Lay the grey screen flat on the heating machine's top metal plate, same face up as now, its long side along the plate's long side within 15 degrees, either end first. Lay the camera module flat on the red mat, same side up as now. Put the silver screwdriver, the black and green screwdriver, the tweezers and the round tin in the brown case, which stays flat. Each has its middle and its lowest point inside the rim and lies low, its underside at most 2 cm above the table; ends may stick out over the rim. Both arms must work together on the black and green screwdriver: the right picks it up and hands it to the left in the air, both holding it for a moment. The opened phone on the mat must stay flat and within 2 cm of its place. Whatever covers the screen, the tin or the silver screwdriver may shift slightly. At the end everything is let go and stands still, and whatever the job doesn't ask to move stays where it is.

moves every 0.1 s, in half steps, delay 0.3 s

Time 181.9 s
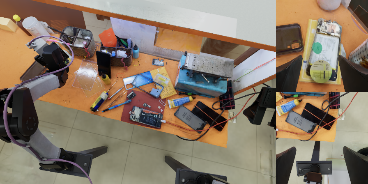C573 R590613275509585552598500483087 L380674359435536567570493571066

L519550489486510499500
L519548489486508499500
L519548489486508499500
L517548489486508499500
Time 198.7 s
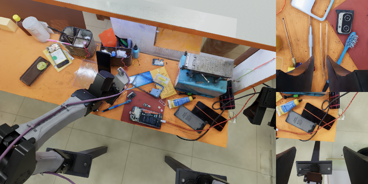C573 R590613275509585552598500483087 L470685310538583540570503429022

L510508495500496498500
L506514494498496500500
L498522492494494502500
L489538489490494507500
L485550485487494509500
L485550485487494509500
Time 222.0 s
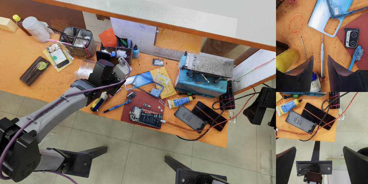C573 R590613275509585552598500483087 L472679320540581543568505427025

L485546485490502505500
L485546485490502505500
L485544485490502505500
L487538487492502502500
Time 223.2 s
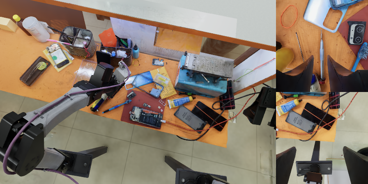C573 R590613275509585552598500483087 L470686318539584539567503426025

L502520500494500502500
L500532498490500505500
L500536496490500507500
L500528498492500504500
L500520500494500504500
L500518500494500504500
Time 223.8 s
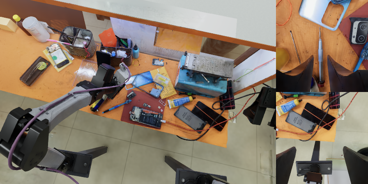C573 R590613275509585552598500483087 L470691317537586535567501426025

L500518498494500504500
L498518496494500504500
L496518496496500504500
L496518496494500504476
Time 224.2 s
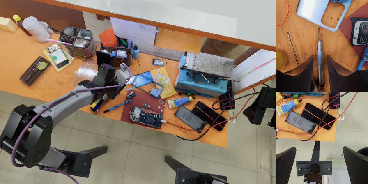C573 R590613275509585552598500483087 L470692317537587534567501426025

L496518496494500504476
L494518494496498504490
L492518494496498506492
L492518494496498506492
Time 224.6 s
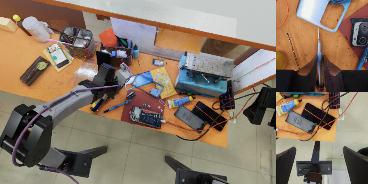C573 R590613275509585552598500483087 L470692317537587533567500425010

L492518494496498506492
L492518494496498506492
L492518494496498506492
L492492492500498504492
L492466492504498502492
L490442493508498500492
L492416494514498495492
L498388504512498497492
L498374508502498502492
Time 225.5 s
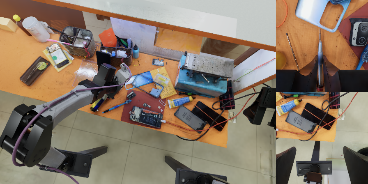C573 R590613275509585552598500483087 L470692316537587532566499425009

L507396522506498500492
L514418535516498495492
L507446522514498497492
L503454516512498497492
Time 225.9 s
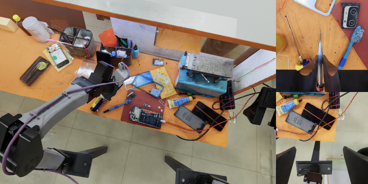C573 R590613275509585552598500483087 L468683312534590527567497425009

L505454518514498497492
L505454518514498497492
L505458516512498497492
L503468512510498497492
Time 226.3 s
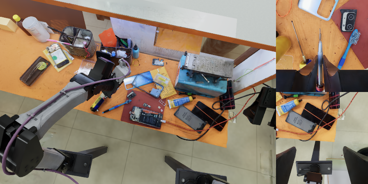C573 R590613275509585552598500483087 L469680314534590528567498425009

L500484506
hold
hold
hold
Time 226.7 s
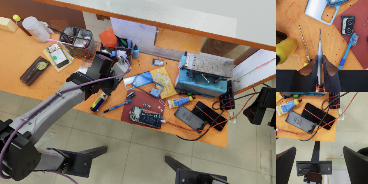C573 R590613275509585552598500483087 L469674316536587533567501426009

hold
L471502492500498498492
L443502485502494498492
L417504479502492498492
L439510482
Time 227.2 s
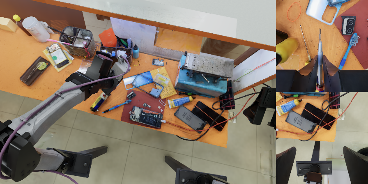C573 R590613275509585552598500483087 L469674316536587534567501426009

L443516479500500496492
L438520474500500496492
L420518469500498496492
L447514477
